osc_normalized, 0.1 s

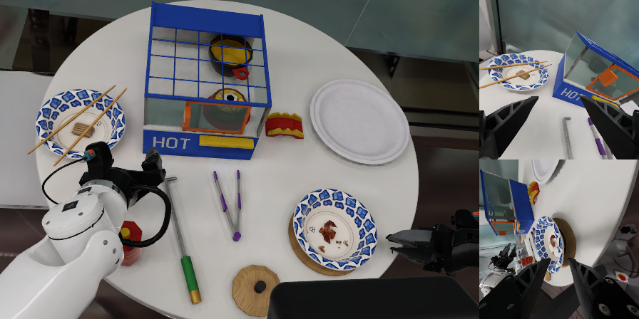R 278 -352 75, 41 66 -62, -32 -54 -78, 29. L 460 139 116, 86 -20 -47, 3 -91 42, 70. Camera 5 141 856, 50 -23 -83, -13 -97 19

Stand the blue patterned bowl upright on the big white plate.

[0.003, -0.003, 0.002, 0.010, -0.003, -0.009, 0.20, 0.000, 0.000, 0.000, 0.000, 0.000, 0.000, -1.00]
